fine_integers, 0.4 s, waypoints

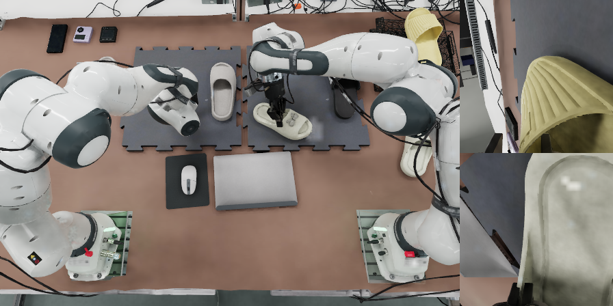R 399 -147 76, -66 -22 -72, 71 -49 -50, 6. L 605 325 85, 81 44 -39, -44 0 -90, 36. Camera -44 24 1036, 32 2 -95, 0 -100 -2
39947,-14735,7646,-23319,-14692,10800,634,60486,32504,8538,-16165,12049,-5575,3636

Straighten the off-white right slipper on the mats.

40146,-14515,7615,-23337,-14513,10659,0,56062,30941,11428,-16598,12107,-5414,3608
